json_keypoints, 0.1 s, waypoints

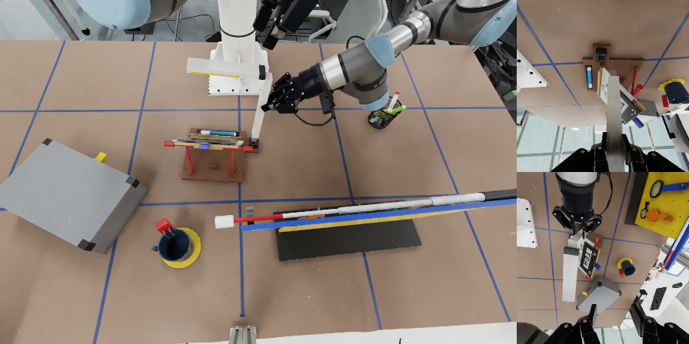R 464 48 527, 23 -45 -86, 97 21 15, 58. L 391 75 260, 4 -84 -54, 100 -1 9, 27. Camera 849 3 804, -41 7 -91, 6 100 5
{"right": {"points": [436.5, 102.2, 630.3, 426.0, 39.7, 521.2, 501.2, 55.7, 532.5]}, "left": {"points": [386.6, 176.1, 325.4, 414.4, 75.2, 262.2, 367.9, 75.8, 258.1]}}

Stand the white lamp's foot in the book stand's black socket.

{"right": {"points": [435.6, 102.5, 630.6, 425.6, 39.8, 521.5, 501.0, 55.7, 533.4]}, "left": {"points": [384.6, 147.1, 296.2, 387.0, 54.5, 219.3, 366.8, 56.3, 219.2]}}
